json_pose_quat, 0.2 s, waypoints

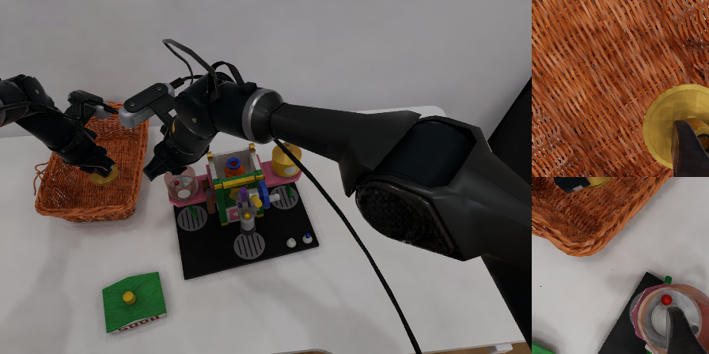R 433 101 200, 36 35 -87, 69 -72 0, 20. L 514 272 102, 20 -16 -97, -56 -83 2, 18. Camera 8 -5 695, 60 -7 -80, -11 -99 0
{"right": {"position": [0.433, 0.101, 0.200], "rotation": [0.097, -0.896, -0.362, -0.239], "gripper": 0.020}, "left": {"position": [0.514, 0.272, 0.102], "rotation": [0.046, 0.949, -0.287, 0.119], "gripper": 0.018}}

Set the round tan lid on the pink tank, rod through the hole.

{"right": {"position": [0.433, 0.102, 0.200], "rotation": [0.099, -0.894, -0.365, -0.240]}, "left": {"position": [0.516, 0.273, 0.108], "rotation": [0.042, 0.949, -0.286, 0.125], "gripper": 0.000}}
